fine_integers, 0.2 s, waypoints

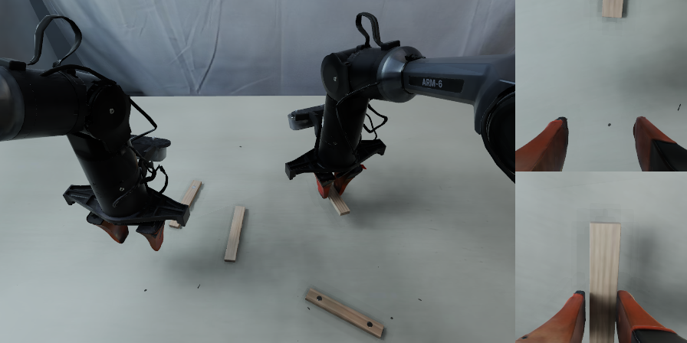R 389 -124 48, 1 -2 -100, 31 -95 2, 17. L 271 170 79, -3 1 -100, -22 -98 -1, 44. Camera -12 -2 497, 70 1 -71, 0 -100 -1
38931,-12427,4780,30836,4965,51,1666,27052,16988,7871,-31136,3407,466,4358

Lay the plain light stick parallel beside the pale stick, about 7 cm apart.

37082,-9785,5107,31110,3233,485,0,26692,18068,7970,-31079,3437,489,4437
